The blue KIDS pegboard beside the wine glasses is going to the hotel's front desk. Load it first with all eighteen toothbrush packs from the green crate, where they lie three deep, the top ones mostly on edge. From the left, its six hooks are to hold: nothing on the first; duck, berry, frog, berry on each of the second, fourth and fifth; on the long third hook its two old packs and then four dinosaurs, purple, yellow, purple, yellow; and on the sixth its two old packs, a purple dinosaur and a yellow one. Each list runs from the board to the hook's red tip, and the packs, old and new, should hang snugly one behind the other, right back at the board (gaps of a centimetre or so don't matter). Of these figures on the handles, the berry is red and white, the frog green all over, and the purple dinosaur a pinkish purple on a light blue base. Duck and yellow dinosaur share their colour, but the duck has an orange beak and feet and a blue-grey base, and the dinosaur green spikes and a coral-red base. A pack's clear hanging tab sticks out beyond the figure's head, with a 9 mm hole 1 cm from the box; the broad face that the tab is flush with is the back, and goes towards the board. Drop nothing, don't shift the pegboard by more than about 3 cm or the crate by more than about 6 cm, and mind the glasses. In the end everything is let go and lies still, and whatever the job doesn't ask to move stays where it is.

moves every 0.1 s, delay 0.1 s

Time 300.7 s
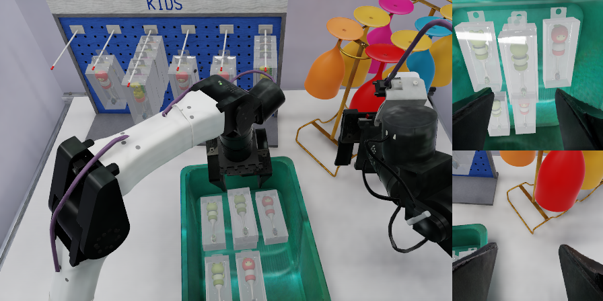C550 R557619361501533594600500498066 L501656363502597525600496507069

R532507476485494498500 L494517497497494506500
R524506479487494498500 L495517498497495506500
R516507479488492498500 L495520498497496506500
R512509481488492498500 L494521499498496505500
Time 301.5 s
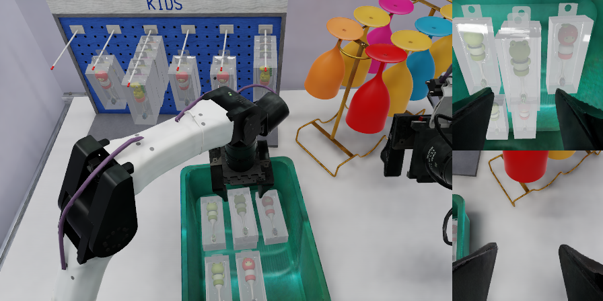C550 R572619353499548588600501501066 L502662363500597523600498508069

R504503490495494499500 L494513500499497504500
R503502491495495499500 L494512500499497504500
R504501491496496499500 L493513499499497504500
R505501492496496499500 L493513499499497504500
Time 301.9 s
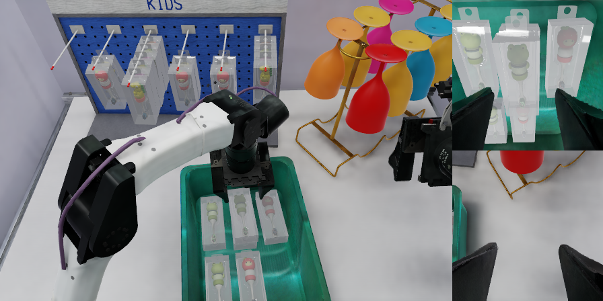C550 R574619351497550586600501502066 L502663363500597523600498508069

R503501493497497499500 L493511499499497504500
R500502495497497499500 L493508499499497504500
R497501496498497499500 L494506500499497504500
R497501497499497499500 L493506499499497504500
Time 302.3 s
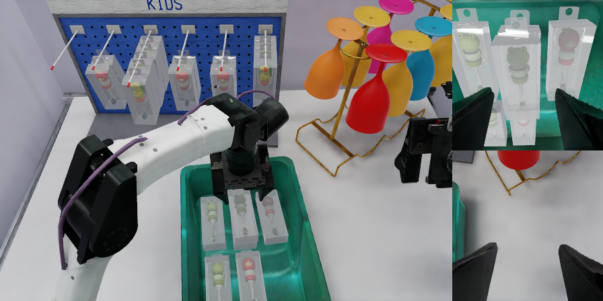C550 R576619350497552586600501503066 L502665363500597523600498508069

R498501497 L493506499499497504500
R498501497 L493506499499497504500
R498501498 L493506499499497504500
R499502498 L493505499499497504500
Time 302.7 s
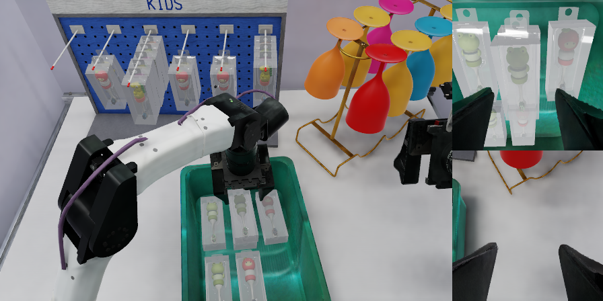C550 R575619350495552585600500505066 L502665363500597523600498509069

L493505498499498504500
L494503498499498504500
L496501498
L497499499
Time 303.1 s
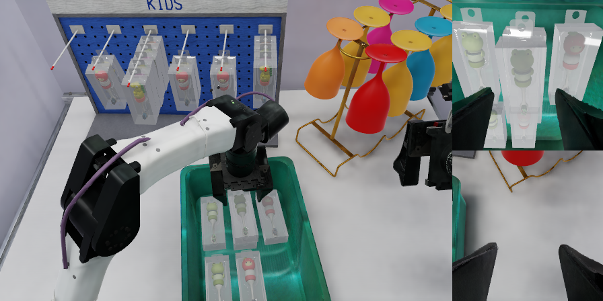C550 R575619350495553585600500506066 L500666363496597522599501511069

hold
L501497500
L502497501
L503497502
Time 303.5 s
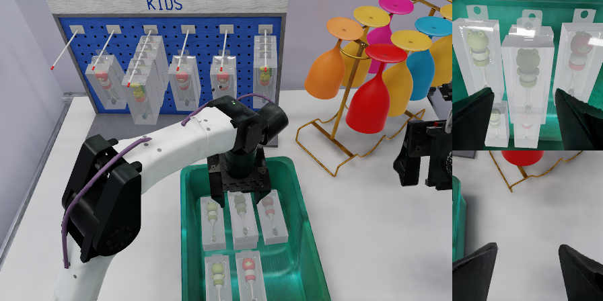C550 R575619350495553585600500506066 L500667362495597522599503512069

L503497502
L503497502
L503497502
L503497502
L502497501
L502498501
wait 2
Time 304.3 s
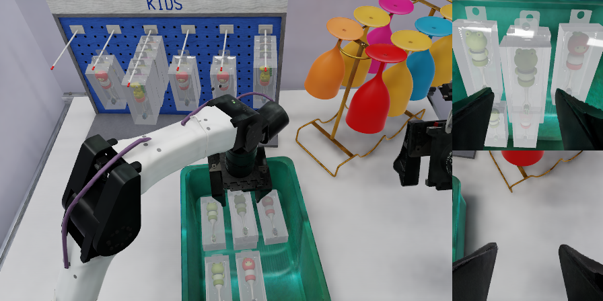C550 R575619350495553585600500506066 L500666363495597522599502512069

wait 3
L501501500
L502502500
L502504500
L502505501500501499500
L501510501
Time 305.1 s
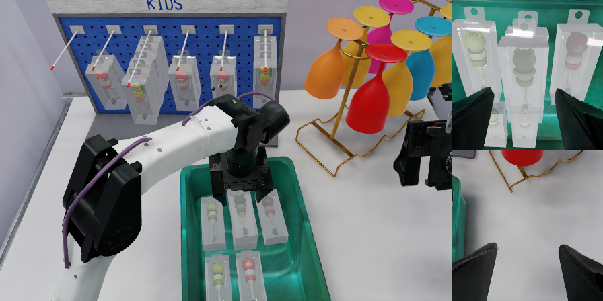C550 R575619350495553585600500506066 L501666363495597522599502511069

L501514501
L501519501
L499521499
L499520499
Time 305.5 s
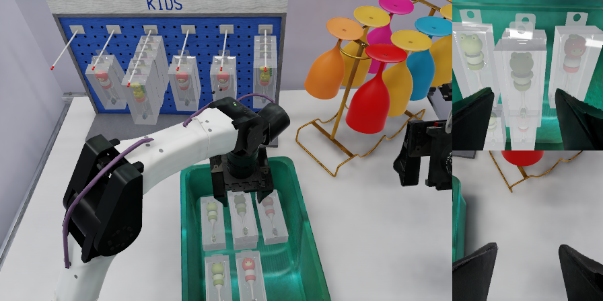C550 R575619350495553585600500506066 L501669363496597523599501511069

L499519499
L499519499
L498519498
L498518498
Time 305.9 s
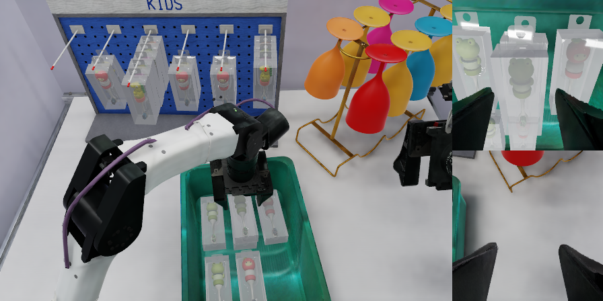C550 R575619350495553585600500506066 L501671363496597523599501511069

L498515498
L499511498
L498510498
L498510498
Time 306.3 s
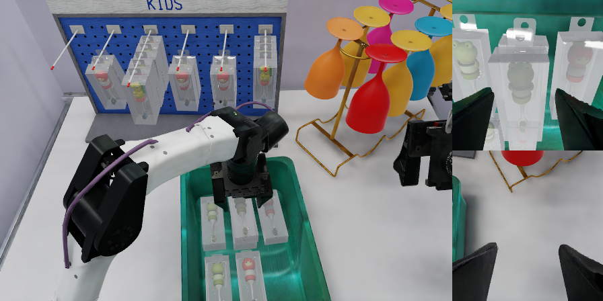C550 R575619350495553585600500506066 L501673363497597524599501511069

L498510497
L498508497
L499505499
hold
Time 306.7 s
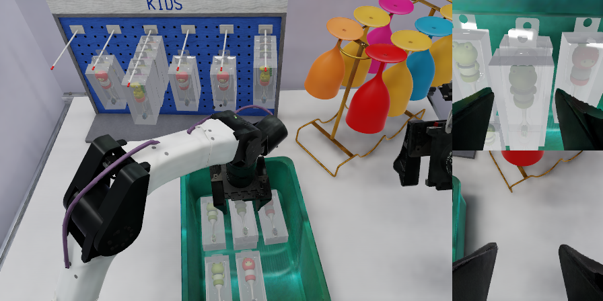C550 R575619350495553585600500506066 L500675363496597523599501511069

hold
hold
hold
hold
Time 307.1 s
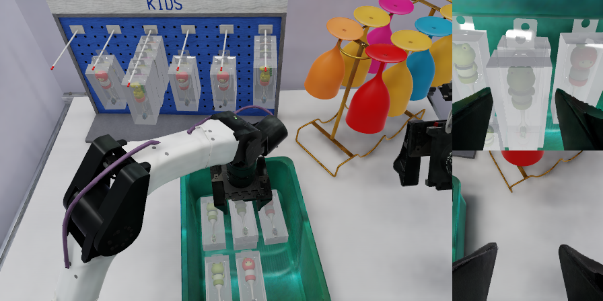C550 R575619350495553585600500506066 L501675363497597523599501511069

hold
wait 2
L499500499499500501466
L499500499499500501466
L499499499500500501475
